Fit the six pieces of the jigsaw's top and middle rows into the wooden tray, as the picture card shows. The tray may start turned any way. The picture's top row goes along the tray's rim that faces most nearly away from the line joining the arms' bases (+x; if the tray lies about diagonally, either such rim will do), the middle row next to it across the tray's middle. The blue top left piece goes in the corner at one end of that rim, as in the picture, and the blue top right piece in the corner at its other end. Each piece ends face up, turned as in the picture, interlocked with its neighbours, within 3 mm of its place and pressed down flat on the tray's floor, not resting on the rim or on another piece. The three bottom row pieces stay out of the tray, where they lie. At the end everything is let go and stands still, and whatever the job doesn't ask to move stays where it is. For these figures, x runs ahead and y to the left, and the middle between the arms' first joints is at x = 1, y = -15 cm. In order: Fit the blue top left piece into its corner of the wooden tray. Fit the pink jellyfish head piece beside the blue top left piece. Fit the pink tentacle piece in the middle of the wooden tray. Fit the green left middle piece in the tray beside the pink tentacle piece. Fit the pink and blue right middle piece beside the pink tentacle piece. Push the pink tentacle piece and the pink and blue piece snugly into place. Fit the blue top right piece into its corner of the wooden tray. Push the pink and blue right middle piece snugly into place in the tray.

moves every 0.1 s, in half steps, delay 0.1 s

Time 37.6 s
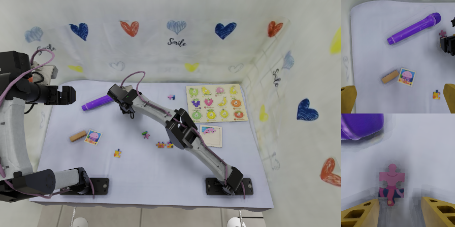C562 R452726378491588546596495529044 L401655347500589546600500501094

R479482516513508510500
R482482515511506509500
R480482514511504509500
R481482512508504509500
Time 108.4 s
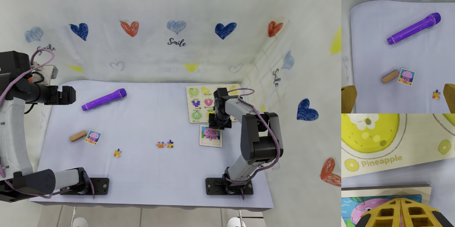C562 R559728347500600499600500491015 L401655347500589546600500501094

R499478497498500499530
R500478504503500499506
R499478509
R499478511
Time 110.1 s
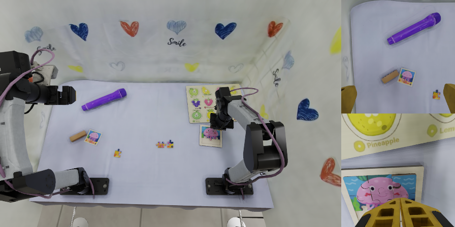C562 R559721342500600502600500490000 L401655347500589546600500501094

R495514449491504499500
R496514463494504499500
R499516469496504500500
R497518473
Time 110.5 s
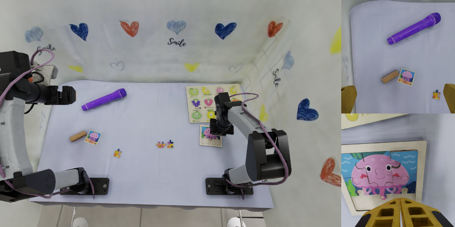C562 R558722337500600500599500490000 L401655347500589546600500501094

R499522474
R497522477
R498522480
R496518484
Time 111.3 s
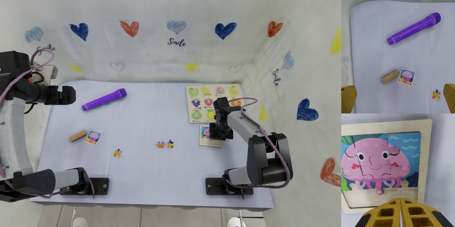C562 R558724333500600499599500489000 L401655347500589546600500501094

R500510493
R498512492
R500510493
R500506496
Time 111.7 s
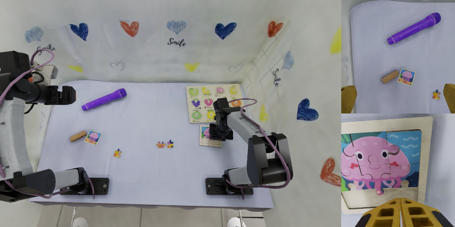C562 R558725332500600499599500489000 L401655347500589546600500501094

hold
hold
hold
hold
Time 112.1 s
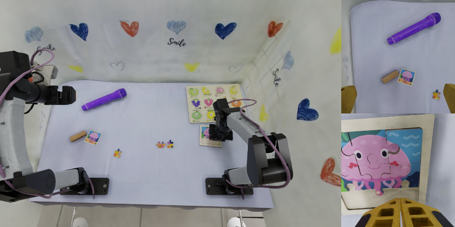C562 R558725332500600499599500489000 L401655347500589546600500501094

hold
R499508497
R499514497
R498512499
R497514501
R499516502
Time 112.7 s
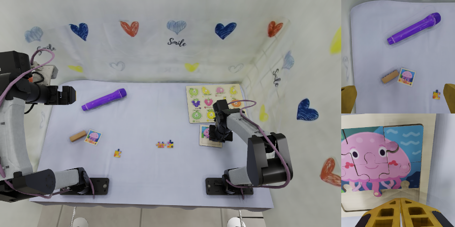C562 R558727332500600499599500488000 L401655347500589546600500501094

R497516501
R498512499
R499506502
R498504503
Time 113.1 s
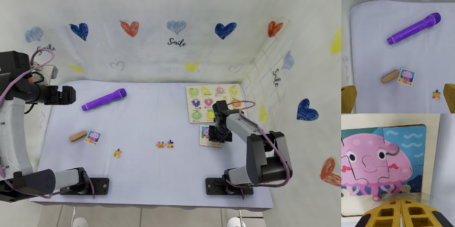C562 R558728332500600499599500488000 L401655347500589546600500501094

R498504503
R500504504
R500502507
R499500511
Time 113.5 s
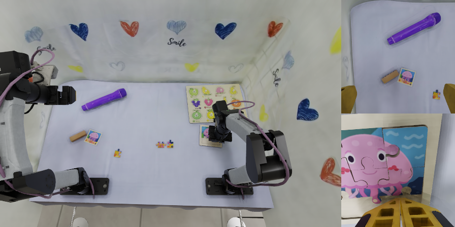C562 R558729332500600498599500488000 L401655347500589546600500501094

R499498513
R499498513
R499498513
R500498512
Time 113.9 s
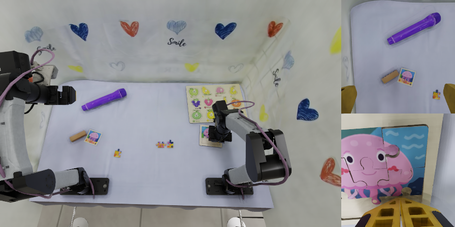C562 R558729332500600498599499488000 L401655347500589546600500501094

R500498512
R500498512
R499498511
R499498511
R499498509
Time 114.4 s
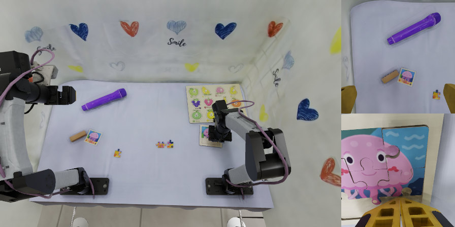C562 R557729332500600497599499488000 L401655347500589546600500501094

R499498506
R500498504
hold
hold
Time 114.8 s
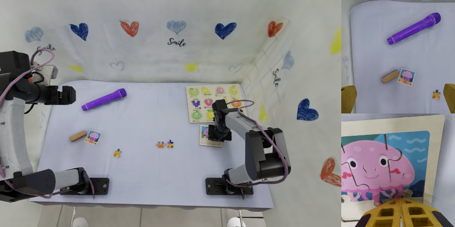C562 R557729333500600498599499489000 L401655347500589546600500501094

R499482497
R499466495
R499454495
R501448489
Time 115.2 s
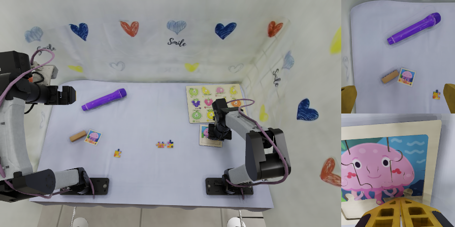C562 R557726335500600500599500489000 L401655347500589546600500501094

R501442489
R502438492492502498500
R499450509492502498540
R497466517492502498540
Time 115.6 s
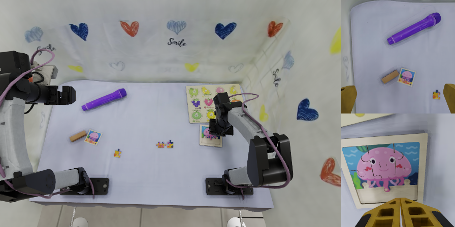C562 R556716338499600503599501489015 L401655347500589546600500501094

R498486515489502499540
R498496508488502498540
R500498504489502499540
R500498504493502500528
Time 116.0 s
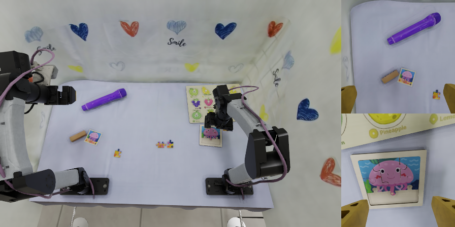C562 R556714343500600501599500489082 L401655347500589546600500501094

R498500503494502499512
R499500502494502499500
R500500504494502499500
R499500506494502499500
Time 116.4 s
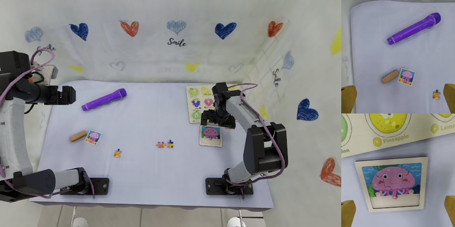C562 R555714346500600501599500489094 L401655347500589546600500501094

R500500500494502499500
R501500494494502499500
R502500488494502499500
R502500488494502499500
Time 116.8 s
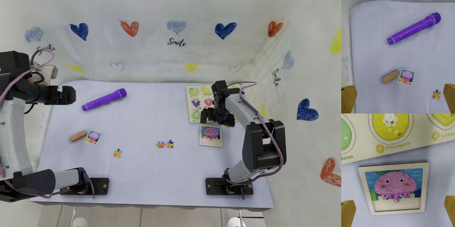C562 R555714347500600501599500489094 L401655347500589546600500501094

R502500488494502499500
R502500488494502499500
R501500489
R501500494
hold
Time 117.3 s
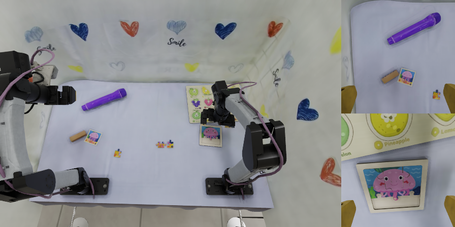C562 R555714346500600499599500489094 L401655347500589546600500501094

hold
hold
hold
hold
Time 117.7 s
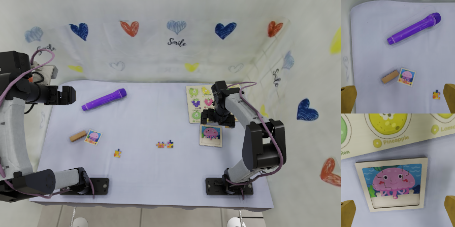C562 R555714346500600498599500488094 L401655347500589546600500501094

hold
hold
hold
hold
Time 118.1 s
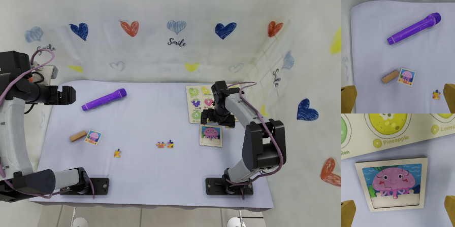C562 R555714346500600498599500488094 L401655347500589546600500501094

hold
hold
hold
hold
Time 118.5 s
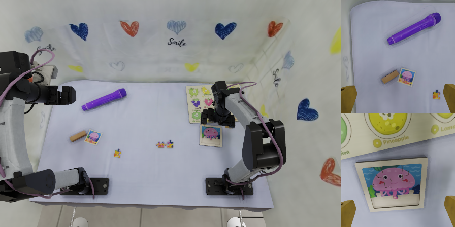C562 R555714346500600498599500488094 L401655347500589546600500501094

hold
hold
hold
hold
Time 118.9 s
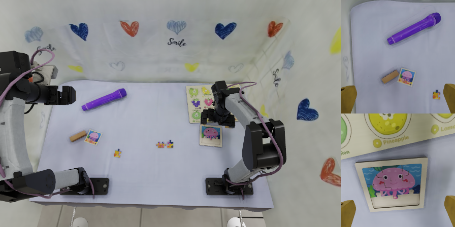C562 R555714346500600498599500488094 L401655347500589546600500501094

done
